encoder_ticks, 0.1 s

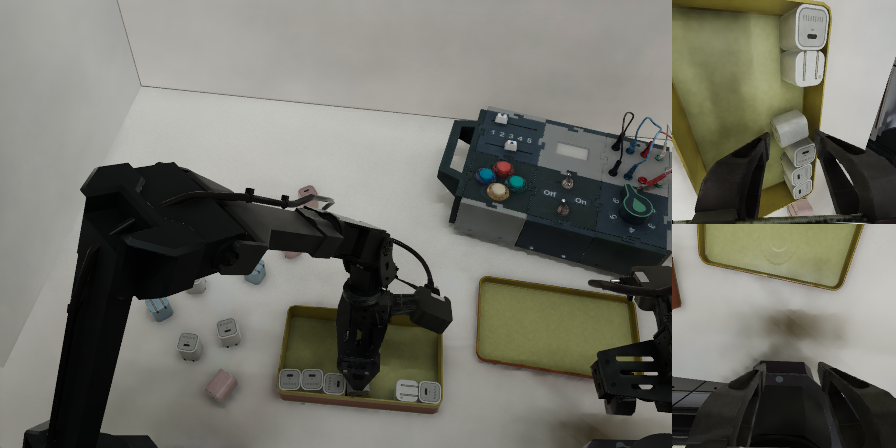R joints -2 -41 71 -1 59 -1, 106 -297 143, 0 0 -100, 1 -100 0, 52. L joints -47 29 21 -18 58 60, 186 17 44, -39 3 -92, -92 10 39, 44. Camera -110 44 820, 57 0 -82, 0 -100 0
2023,1579,2852,2037,2723,2032,52,1510,2376,2289,1846,2707,2726,44

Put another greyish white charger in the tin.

2023,1579,2852,2037,2723,2032,52,1497,2358,2312,1841,2708,2711,51
